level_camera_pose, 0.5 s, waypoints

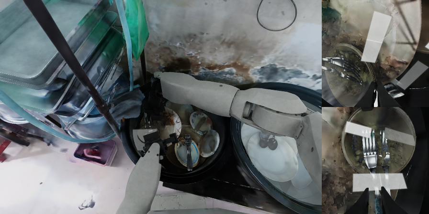R -51 729 342, -20 88 -43, -97 -25 -6, 16. L -35 740 224, -9 92 38, 31 39 -87, 4. Base. Head -3 60. Camera 1511, 0 87 49, 100 0 0
R487682336480588457403475494016 L491685306491592538531539413004 B500500500 E500500

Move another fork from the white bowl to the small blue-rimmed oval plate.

R486684335480588458403475493016 L491685306491592538531539413002
